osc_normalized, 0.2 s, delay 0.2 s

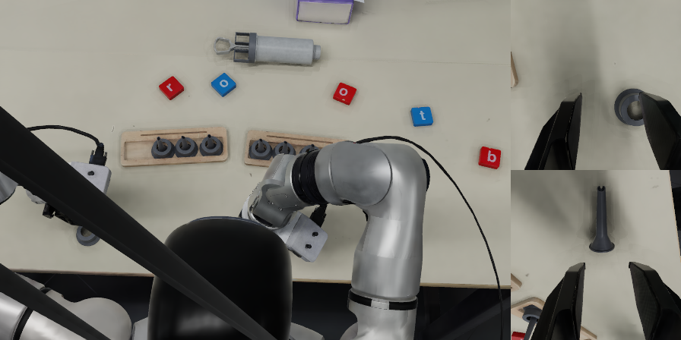R 226 -7 46, 10 16 -98, -92 40 -3, 34. L 242 236 50, -5 -45 -89, -100 9 1, 43. Camera -77 -31 955, 40 3 -91, 7 -100 0

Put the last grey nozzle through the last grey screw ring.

[-0.003, 0.000, -0.003, -0.012, 0.016, 0.006, 0.20, -0.032, 0.023, -0.005, -0.003, -0.002, -0.014, -0.04]
